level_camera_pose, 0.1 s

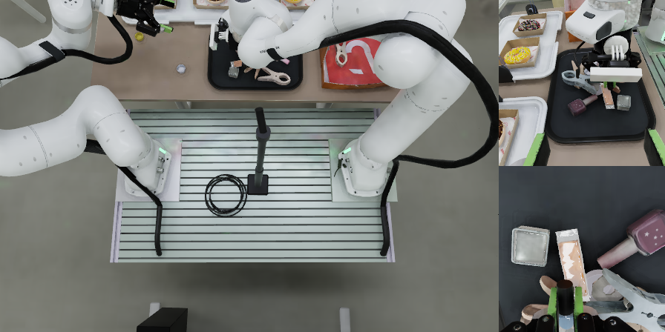R -13 1068 620, 2 100 0, 8 0 100, 16. L -239 893 668, 90 44 -2, -2 0 -100, 88. Camera 1108, -1 98 22, 100 1 0
R497767405502600500508500600016 L440723417590544498498500400088

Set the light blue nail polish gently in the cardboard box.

R497758405503600499508501600000
